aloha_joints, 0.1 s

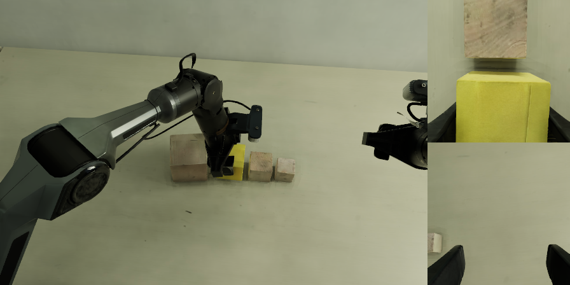R joints -2 74 -54 0 39 0, 337 -326 222, 60 -4 -80, -8 -100 -1, 71. L joints -38 136 -112 -18 64 62, 374 -37 58, -4 -27 -96, -100 0 4, 59. Camera -11 -45 702, 55 6 -83, 11 -99 0
[-0.655, 2.368, -1.946, -0.306, 1.117, 1.082, 0.60, -0.035, 1.291, -0.950, 0.001, 0.675, 0.001, 0.71]

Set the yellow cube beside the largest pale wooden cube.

[-0.651, 2.364, -1.897, -0.318, 1.054, 1.097, 0.19, -0.035, 1.291, -0.950, 0.001, 0.675, 0.001, 0.72]
